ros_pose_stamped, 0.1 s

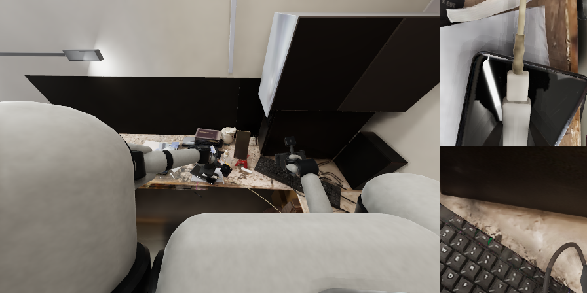R 529 -288 132, 74 -16 -65, -2 -98 21, 89. L 486 118 33, 0 1 -100, -96 27 0, 15. Base. Camera 63 59 693, 70 0 -72, 0 -100 0
right_pose: {position: {x: 0.5288, y: -0.2878, z: 0.1320}, orientation: {x: 0.908, y: 0.037, z: 0.405, w: 0.102}}
right_gripper: {position: 0.0889}
left_pose: {position: {x: 0.4856, y: 0.1183, z: 0.0325}, orientation: {x: -0.606, y: 0.796, z: 0.003, w: 0.002}}
left_gripper: {position: 0.0151}
base: {forward: 0.0000, left: 0.0000, turn_left: 0.000}

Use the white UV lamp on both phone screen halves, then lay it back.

right_pose: {position: {x: 0.5289, y: -0.2878, z: 0.1320}, orientation: {x: 0.908, y: 0.037, z: 0.405, w: 0.102}}
left_pose: {position: {x: 0.4856, y: 0.1181, z: 0.0326}, orientation: {x: -0.606, y: 0.796, z: 0.003, w: 0.002}}
left_gripper: {position: 0.0004}
